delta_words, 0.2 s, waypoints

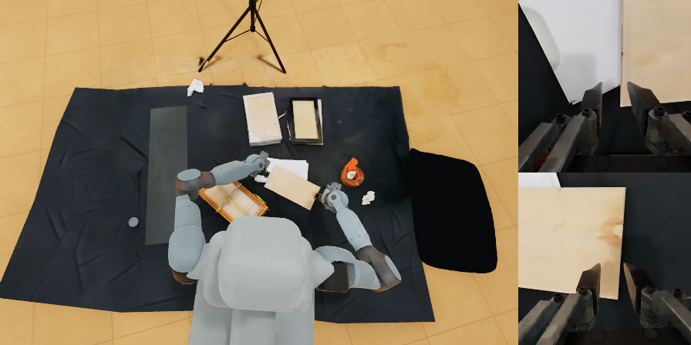R 374 1373 285, -8 97 23, 91 16 -37, 26. L 58 1373 427, 21 97 9, 87 -14 -46, 26. Camera 1450, 2 95 31, 100 -2 0

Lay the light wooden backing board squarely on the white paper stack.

R right 6 down 10 away 3 tipnear 2 cw 1 close 1 L right 3 down 12 away 11 tipnear 1 tipleft 2 close 1
